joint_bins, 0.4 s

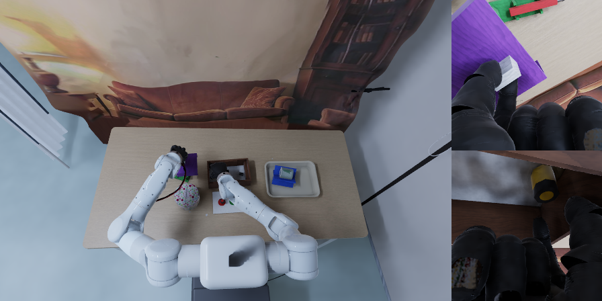R joints -62 -83 35 -73 -56 32 15, 520 80 60, 10 67 -74, -98 21 6, 34, tips 5 -127 191, 5 -169 193, -5 -135 119, 4 -134 105, 26 -135 103. L joints 52 -42 -53 -101 51 2 -56, 526 230 203, -13 -27 -95, 99 3 -15, 11, tips 23 140 187, 22 163 182, -2 143 106, 14 142 90, 39 133 86. Camera -103 27 1410, 50 -2 -87, -4 -100 0

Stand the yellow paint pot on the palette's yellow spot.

125 122 129 146 130 120 113 96 128 128 128 128 128 128 128 128 128 128 128 128 128 128 128 128 128 128 128 128 128 128 0 128 128 128 128 128 128 128 128 128 128 128 128 128 128 128
